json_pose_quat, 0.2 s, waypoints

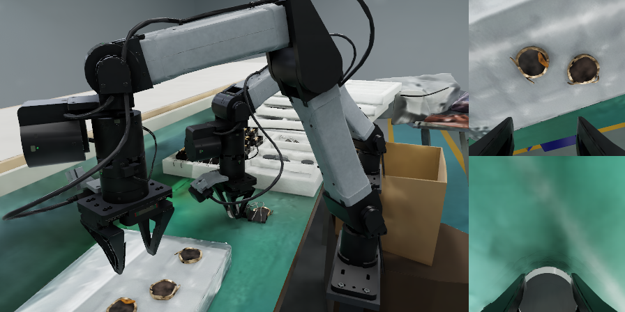R 279 129 22, -2 -2 -100, 82 -57 0, 34. L 281 493 131, -1 0 -100, -33 -94 1, 51. Camera 1 836 411, 34 -88 -32, -93 -36 -1
{"right": {"position": [0.279, 0.129, 0.022], "rotation": [0.004, 0.885, 0.465, -0.011], "gripper": 0.034}, "left": {"position": [0.281, 0.493, 0.131], "rotation": [0.002, 0.986, -0.169, -0.007], "gripper": 0.051}}

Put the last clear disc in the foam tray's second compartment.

{"right": {"position": [0.284, 0.134, 0.071], "rotation": [-0.003, 0.885, 0.465, 0.006], "gripper": 0.029}, "left": {"position": [0.280, 0.493, 0.131], "gripper": 0.050}}
